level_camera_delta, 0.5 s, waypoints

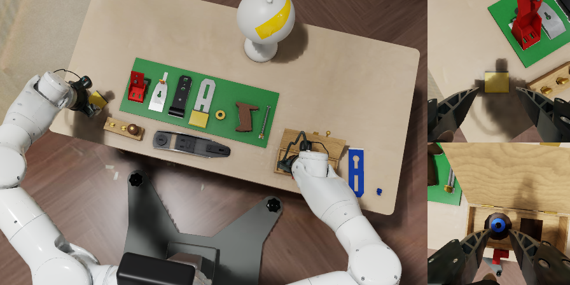R 261 1370 213, 3 98 21, 99 0 -11, 40. L -422 1367 427, 19 96 19, 69 0 -72, 69. Camera 1413, -1 98 21, 100 1 0

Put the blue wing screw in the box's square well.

R546466483499507500499 L500500500500500500501
